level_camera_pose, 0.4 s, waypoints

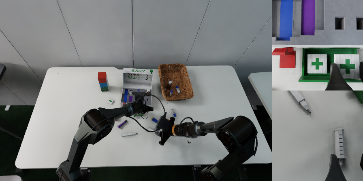R 135 907 327, -51 81 28, 49 0 87, 36. L 23 909 463, 3 91 41, 100 0 -8, 33. Camera 963, 1 84 55, 100 -1 0
R534727332449581528549500587036 L506727366503591541600500492033

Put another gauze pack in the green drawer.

L506731366503591542600500492022
